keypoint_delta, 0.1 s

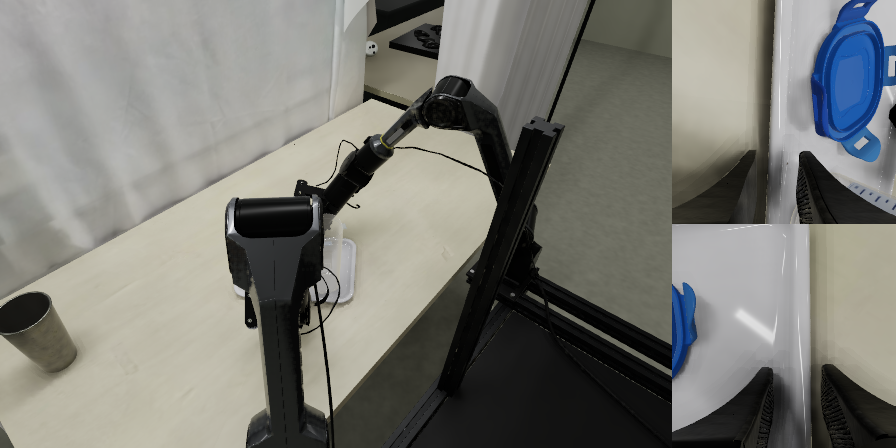R -80 701 740, -57 81 -11, 4 16 99, 25. L -85 696 550, -5 74 67, 3 -67 74, 19. Camera 715, 0 67 75, 100 0 0

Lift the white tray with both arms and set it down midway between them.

R503483502496495495498499505 L502488493504497504502505495
